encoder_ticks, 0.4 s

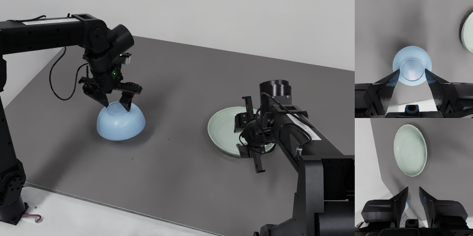R joints 16 63 41 -26 -17 83, 277 -173 125, 50 42 -76, -69 -34 -64, 27. L joints -26 94 77 -60 1 -20, 311 157 120, 18 -9 -98, -10 -99 7, 61. Camera -414 -226 803, 71 21 -67, 29 -96 0
2228,2759,2513,1747,1850,2989,27,1754,3117,2928,1364,2056,1815,61

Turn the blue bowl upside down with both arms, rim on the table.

2245,2856,2538,1711,1995,3058,28,1739,3151,2853,1457,1995,1800,49
